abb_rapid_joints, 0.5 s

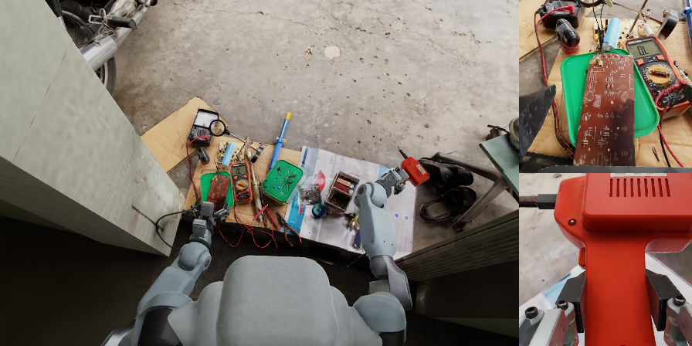R joints -45 69 18 58 54 -8 48, 569 -534 112, 47 -62 -63, -80 -60 0, 41. L joints 84 -57 -10 -104 -32 11 -21, 441 222 177, 84 -8 -53, -9 -100 0, 100. Camera 31 17 1516, 36 2 -93, 3 -100 -1
T_ROB_R: MoveAbsJ [-45.2,68.6,18.3,58.0,53.9,-8.2,47.6], vmax, fine, tool0;
T_ROB_R: g_MoveTo 40.9;
T_ROB_L: MoveAbsJ [84.1,-56.6,-9.5,-104.4,-32.5,11.0,-21.2], vmax, fine, tool0;
T_ROB_L: g_MoveTo 100.5;

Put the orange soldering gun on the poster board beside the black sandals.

T_ROB_R: MoveAbsJ [-39.0,68.1,15.5,42.3,53.8,-8.6,34.7], vmax, fine, tool0;
T_ROB_R: g_MoveTo 0.0;
T_ROB_L: g_MoveTo 101.2;
